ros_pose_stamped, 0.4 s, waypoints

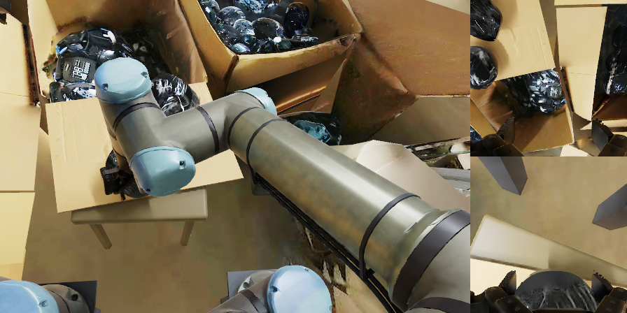R 248 44 299, -14 -6 -99, -36 93 0, 86. L 377 267 621, 47 -2 -88, 3 100 -1, 87. Camera -26 11 1000, 44 -21 -87, -8 -98 20
right_pose: {position: {x: 0.2481, y: 0.0442, z: 0.2994}, orientation: {x: 0.182, y: -0.981, z: 0.015, w: 0.072}}
right_gripper: {position: 0.0863}
left_pose: {position: {x: 0.3770, y: 0.2673, z: 0.6213}, orientation: {x: 0.013, y: 0.970, z: -0.007, w: 0.242}}
left_gripper: {position: 0.0871}

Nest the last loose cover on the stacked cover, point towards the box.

right_pose: {position: {x: 0.3027, y: 0.0268, z: 0.3517}, orientation: {x: 0.128, y: -0.989, z: 0.009, w: 0.071}}
right_gripper: {position: 0.0764}
